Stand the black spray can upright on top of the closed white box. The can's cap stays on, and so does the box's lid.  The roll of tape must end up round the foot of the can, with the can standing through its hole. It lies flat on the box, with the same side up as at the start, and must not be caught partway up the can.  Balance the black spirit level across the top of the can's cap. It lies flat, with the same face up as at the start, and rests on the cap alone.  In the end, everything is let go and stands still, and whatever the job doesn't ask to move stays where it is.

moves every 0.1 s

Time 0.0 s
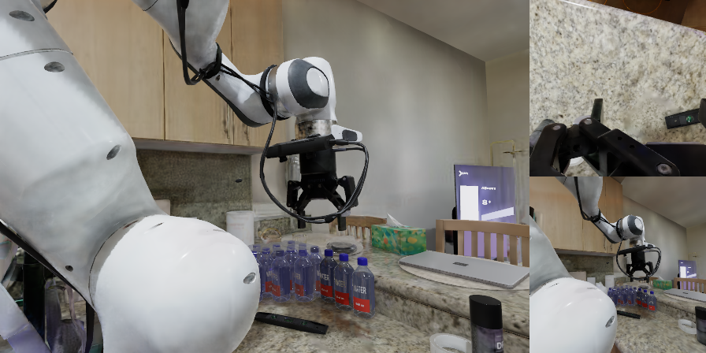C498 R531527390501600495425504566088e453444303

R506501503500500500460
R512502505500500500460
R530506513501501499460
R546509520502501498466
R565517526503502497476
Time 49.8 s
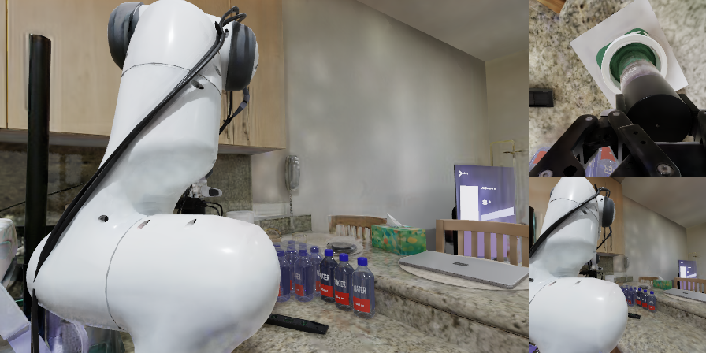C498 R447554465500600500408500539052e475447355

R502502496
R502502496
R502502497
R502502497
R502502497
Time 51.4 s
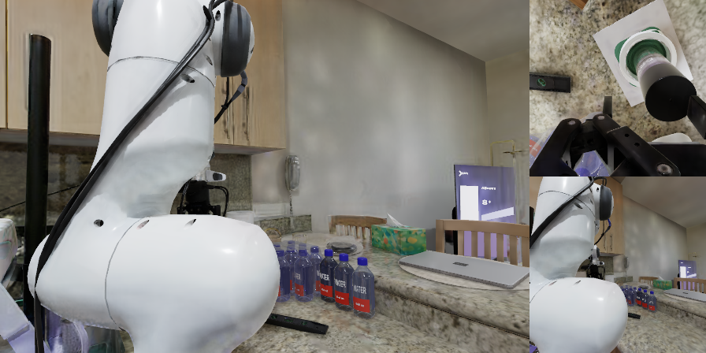C498 R454541462504600500405504531072e474444348

R568474495499466504500
R576496494499459504500
R577511492499455504500
R572523492499453504500
R566529495501451504500
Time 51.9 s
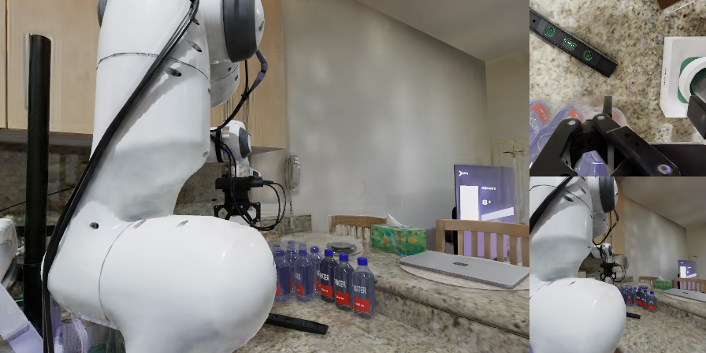C498 R486543458504600498402503482072e478443344

R561535498502450504500
R558541501502450505500
R555551503502451505500
R553558505502452504500
R544562508502457504500
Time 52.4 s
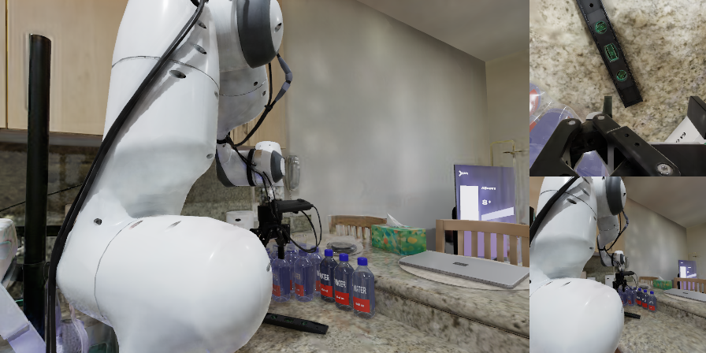C498 R509561453502600498428500430072e485445348

R537564510503462503500
R524557513503470502500
R515550514503476501500
R507534515503483501500
R504522516503488501500
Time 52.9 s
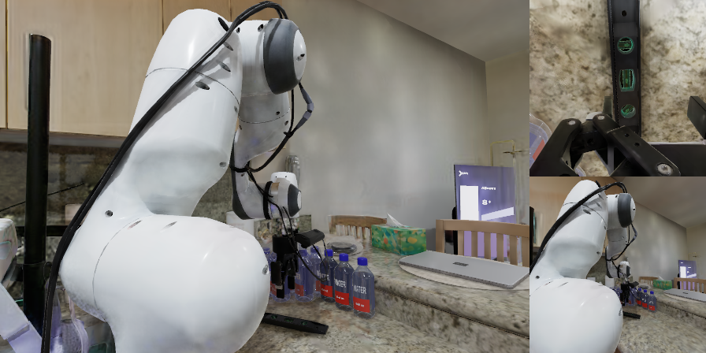C498 R517582452501600497453498412072e494451357

R503509515504492501500
R503500515504494501500
R504496515504496500500
R503495514503497500500
R503495514503497500500
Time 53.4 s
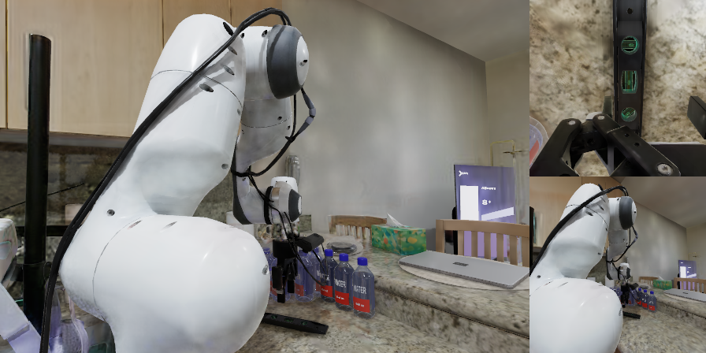C498 R517585453501600498456498410072e495452359

R503495513503497501500
R502496512503498501500
R501497510
R499499507
R498501504
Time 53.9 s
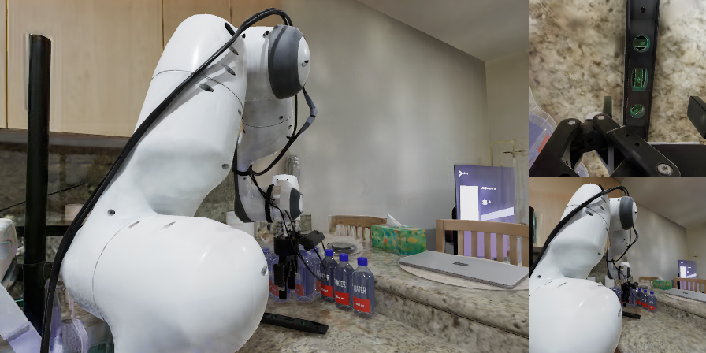C498 R518583456501600501458501409072e495452359

R498502502
R499502501
hold
hold
hold
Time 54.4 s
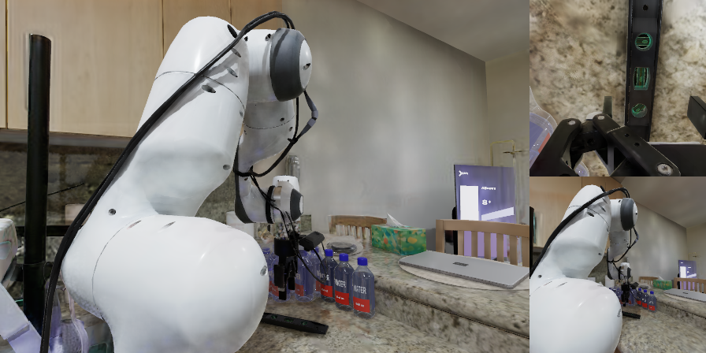C498 R518584456500600501458501409072e496453359

hold
hold
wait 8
R500505499
R500512498
R501526498
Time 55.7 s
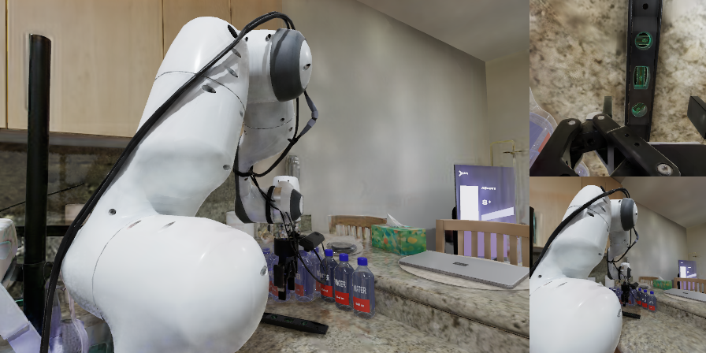C498 R518584456499600501458501409072e496453360

R501540498500501500500
R502548497
R503550497
R504543498
R503536499499501497500
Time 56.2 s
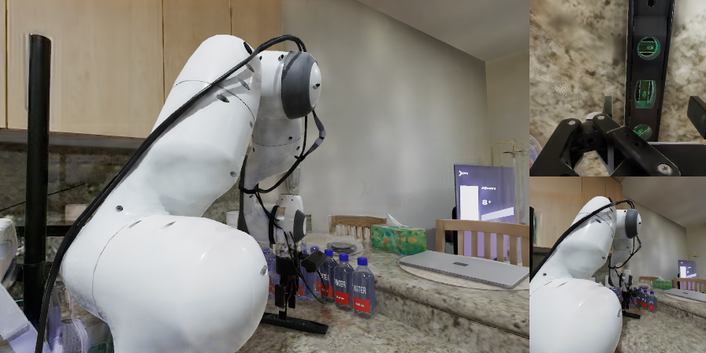C498 R518599455497600501458500409072e501458365

R502525501499501497500
R502517502499501496500
R502510503499501496500
R503507503499502496500
R503505503500502497500
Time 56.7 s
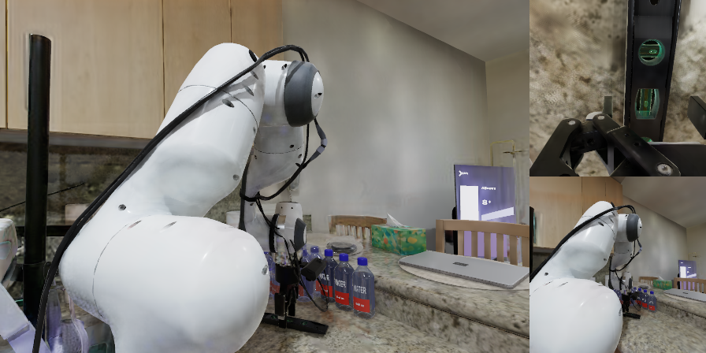C498 R517603455497600501458500409072e502461368

R503505502500502497500
R503505502499501497500
R503505501499501497500
R502505501
R501503501
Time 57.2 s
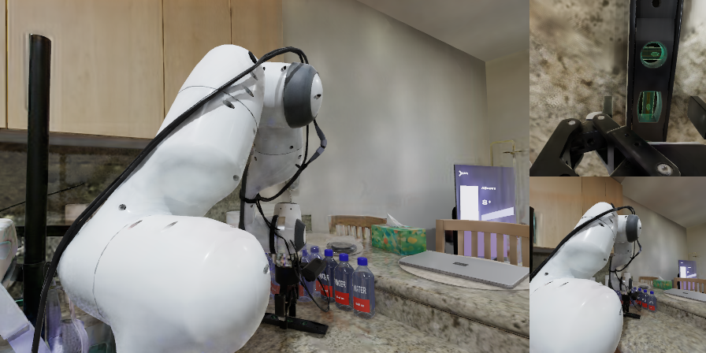C498 R518604455499600500457500410072e502461368

R501502501
hold
hold
hold
hold
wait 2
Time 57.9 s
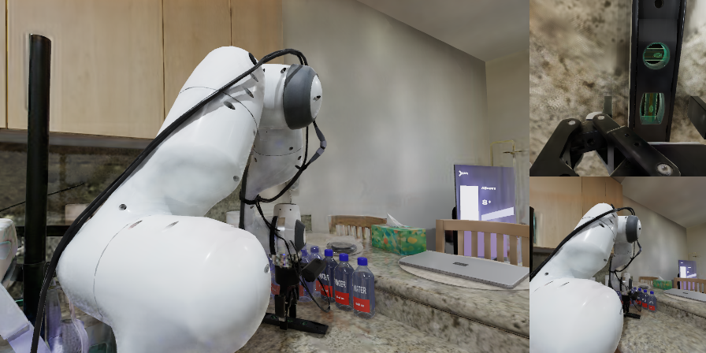C498 R518604456500600500457500410072e502462369

R500499500500500500460
R500499500500500500460
R500499500500500500460
R500499500500500500460
R500499500500500500460
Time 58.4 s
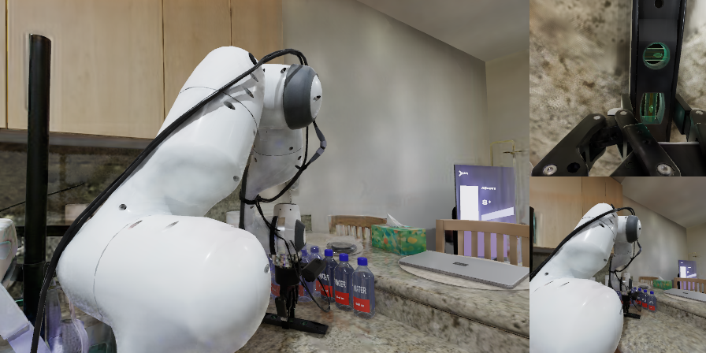C498 R518604456500600500457500410041e502462369

R500499500500500500460
R500499500500500500460
R500499500500500500461
R500492500500500500460
R500485500
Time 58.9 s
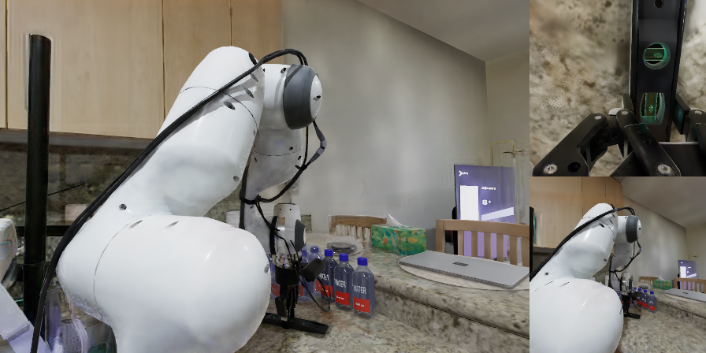C498 R519604456500600501457501410040e501461368

R499464499
R499445498
R492423496
R486409494
R473405493
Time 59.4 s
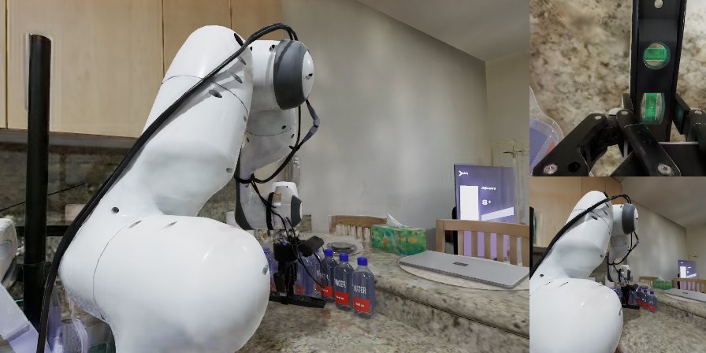C498 R518584459502600501456502410040e496454361

R464407493
R453414493499498502490
R447420494499498503490
R441426496499499503490
R436430497498500503490
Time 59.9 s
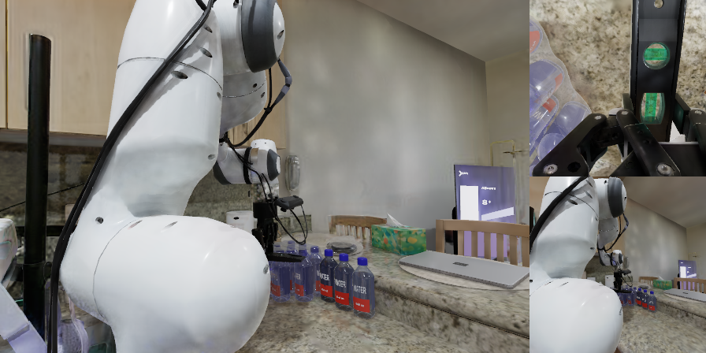C498 R502554460502600502457502410040e484445348

R431435499
R427439501
R423445502
R421449503499501503490
R417460504499501503490
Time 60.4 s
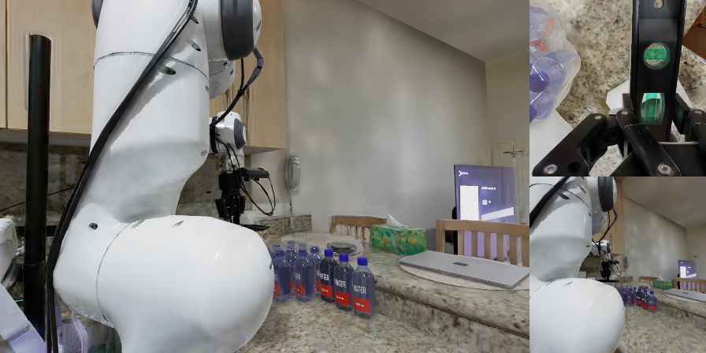C498 R475533462503600502457503410040e476443343

R415469504498501503490
R423492504498500503490
R432512505497500503490
R455531505497500502490
R473542506498500502490
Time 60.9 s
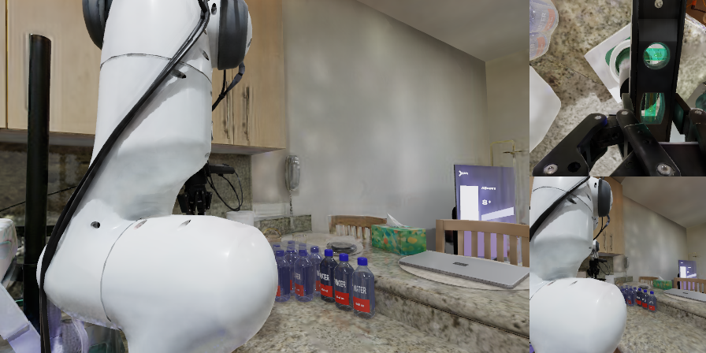C498 R449532463501600501457502410040e473443346

R487538507
R495531504
R498518501
R498508500
R498502499
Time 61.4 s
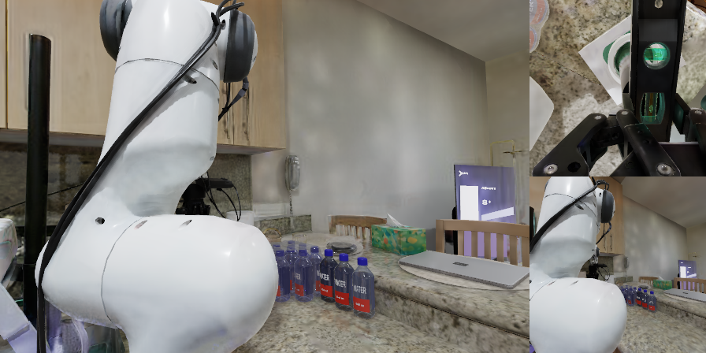C498 R447541464500600500457500410040e475445351

R498500499
R498500499
R498500498
R499500498
R499500498
R500500498
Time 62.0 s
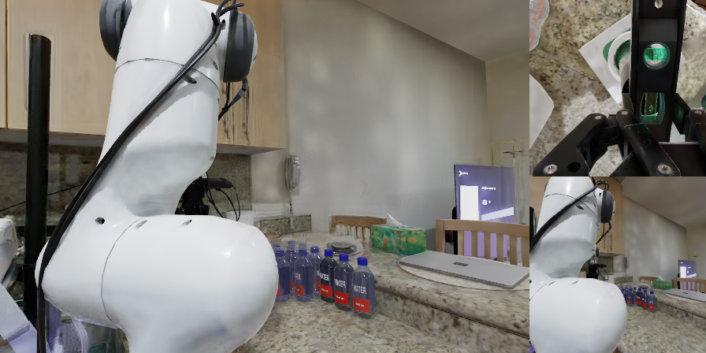C498 R447541464500600501457500410040e475445350

R501500498
R502499498
R502499499
R502499499
R502499500
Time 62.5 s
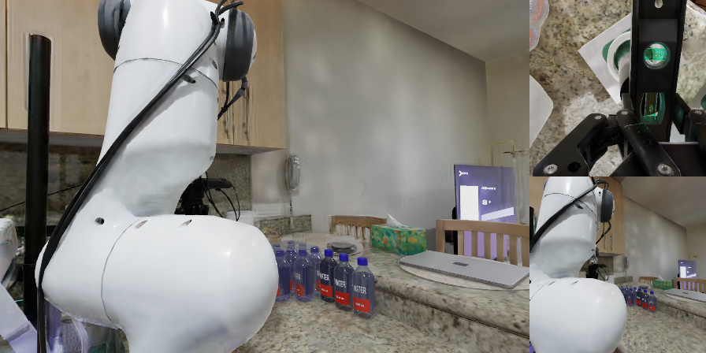C498 R447541464500600501457501410040e475445350

hold
hold
hold
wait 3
R499503500
R499505500
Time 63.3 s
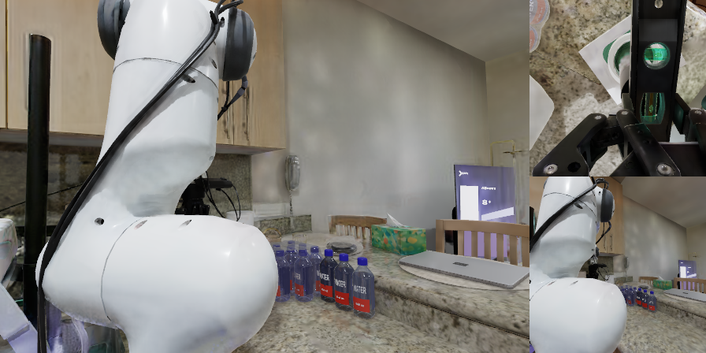C498 R447541464500600501457501410040e475445350

R499508500
R500509500
R500509501
R500509502
R500508502
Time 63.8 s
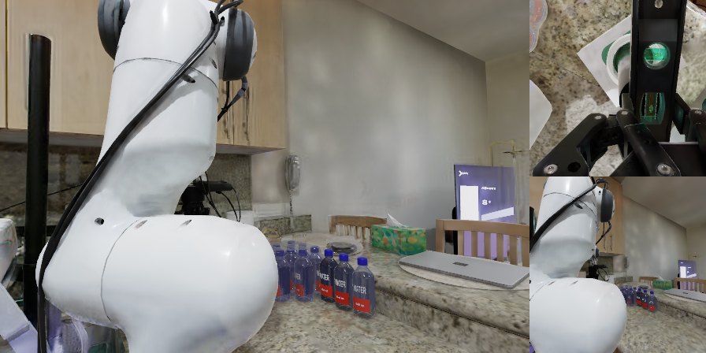C498 R447543463500600501457501410040e475445350

R499507502
R499505503
R499504503
R499503503
R499503503
R499503503
R499502503
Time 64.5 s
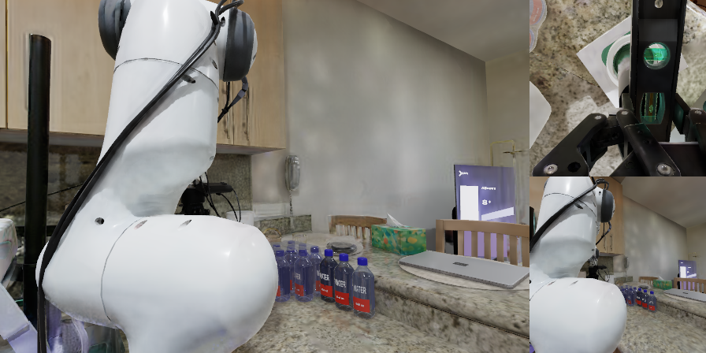C498 R447544463500600501457501410040e475445350

R499502503
R499502503
R499502502
R499502502
R499502501
R499502500
R499502499
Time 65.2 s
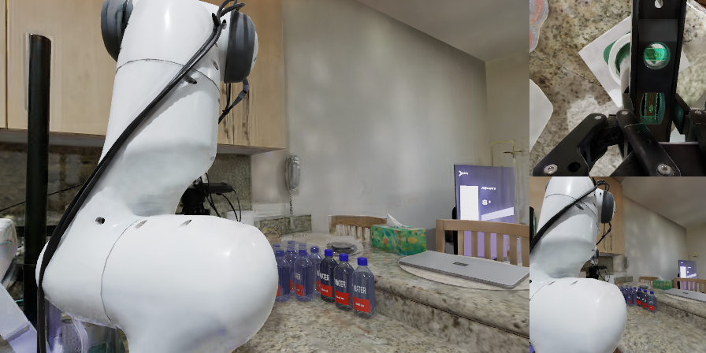C498 R447544464500600501457501410040e475445351

R499502499499500500540
R499501499499500500540
R499497498499500500540
R499492499499500500533
R499479498499500499524
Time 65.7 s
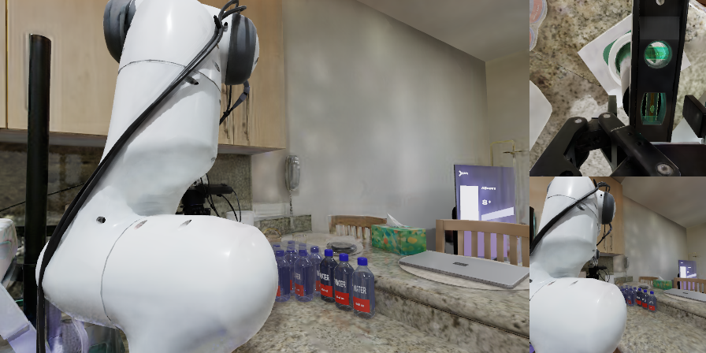C498 R447545465499600501457501410069e475446352

R500467498500500499516
R500454496499500499507
R501444494
R501444492
R499447491
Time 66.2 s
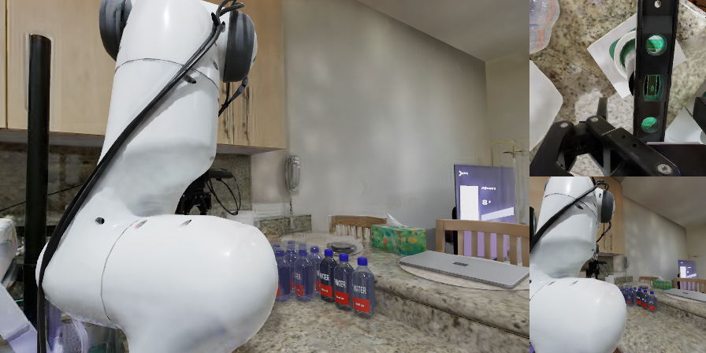C498 R448532467501600501457502410081e475445350

R498459490
R497469490
R497480490
R497486489
R496489489
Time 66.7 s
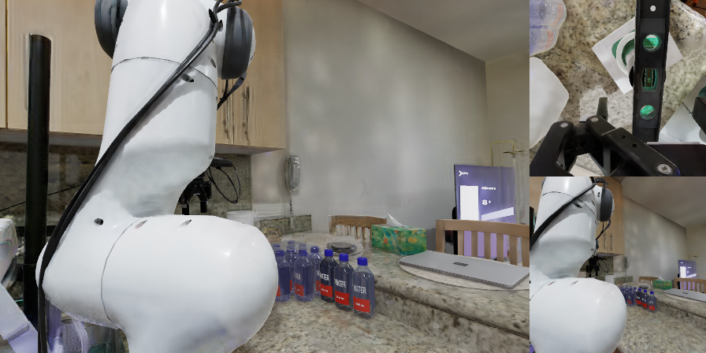C498 R448524467502600502456502410081e474445349

R496490489
R496490489
R496490489
R497491491
R500493493
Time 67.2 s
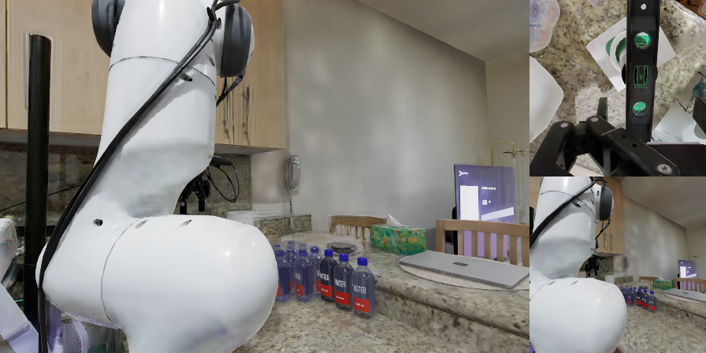C498 R446523465500600500456500410081e474444348

R501496496
R502500498
R503502500
R503503500
R502503500
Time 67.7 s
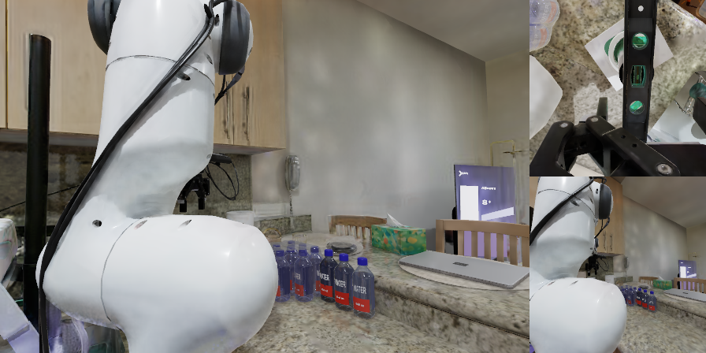C498 R447521464500600500457500410081e473444347

R501503500
R500503500
hold
hold
hold
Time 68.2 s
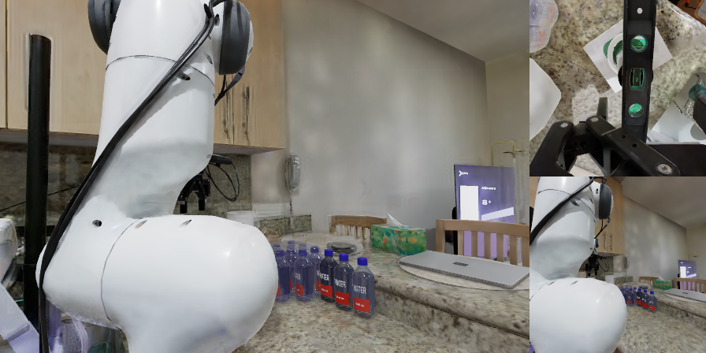C498 R447522464500600500457500410081e473444347

hold
R499500502
R499500502
R499500502
hold
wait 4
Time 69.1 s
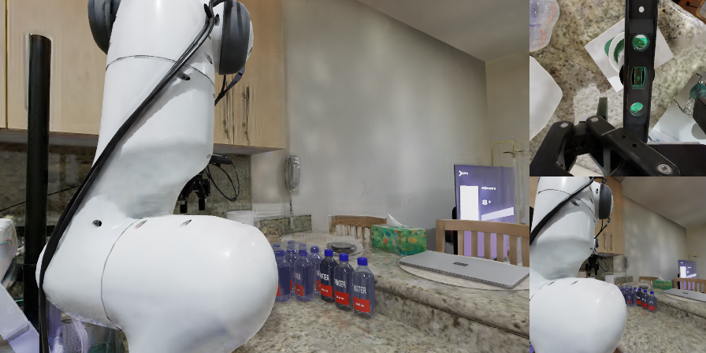C498 R447522464500600500457500410081e473444347

hold
hold
hold
hold
hold
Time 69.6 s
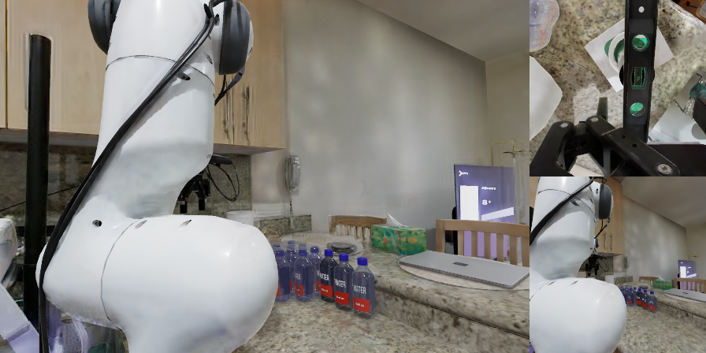C498 R447522464500600500457500410081e473444347

hold
hold
hold
hold
hold
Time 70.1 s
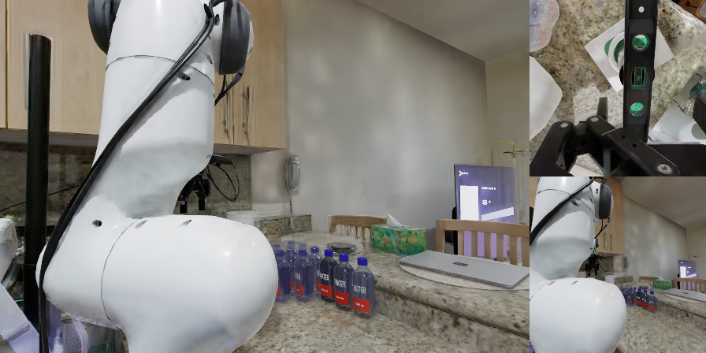C498 R447522464500600500457500410081e473444347

done
